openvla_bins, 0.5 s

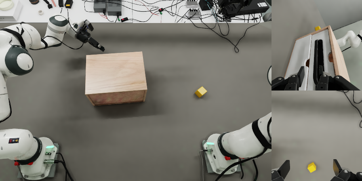R 469 -397 825, -4 40 91, 100 -6 7, 89. L -218 -273 1054, 83 55 9, 8 4 -100, 34. Camera 1031, 2 -39 -92

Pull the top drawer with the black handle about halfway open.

128 128 128 128 128 128 255 128 128 128 128 128 128 97
